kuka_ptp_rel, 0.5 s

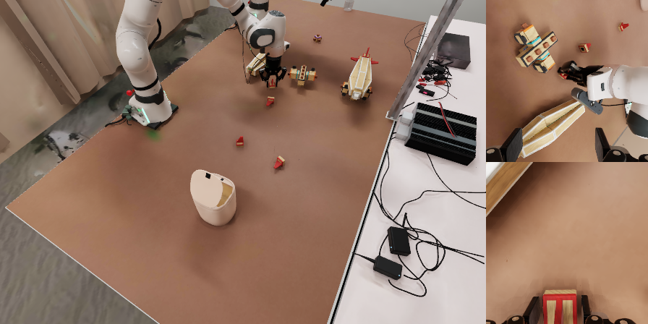R joints 49 32 1 -116 -2 148 -72, 383 -67 12, -1 1 -100, 84 55 0, 44. L joints -35 5 19 -113 -47 104 23, 479 214 332, -26 -65 -71, -23 -68 70, 72. Camera 861 -1146 848, -33 52 -78, 87 50 -3

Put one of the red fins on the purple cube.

R: PTP_REL {A1 -9.58, A2 -13.02, A3 3.72, A4 -9.64, A5 13.77, A6 0.18, A7 -13.58}
R: GRIP(49.0)
L: PTP_REL {A1 2.72, A2 -6.45, A3 0.67, A4 -14.49, A5 18.64, A6 13.65, A7 7.58}
L: GRIP(72.3)
